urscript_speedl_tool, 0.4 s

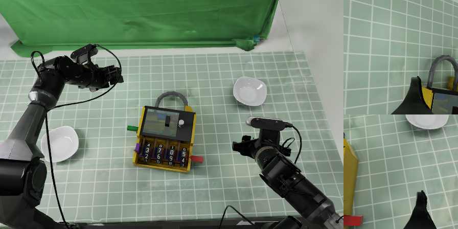R 240 680 247, 9 80 59, 99 -2 -12, 50. L -186 671 447, 37 82 43, 90 -44 7, 49. Camera 860, 0 90 44, 100 0 0

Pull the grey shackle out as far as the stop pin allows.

speedl(in_tool([0.037, 0.110, -0.002, 0.00, 0.04, -0.02]), a=5) # right
rq_move(128) # right
speedl(in_tool([-0.043, -0.066, -0.087, 0.19, 0.15, 0.09]), a=5) # left
rq_move(127) # left
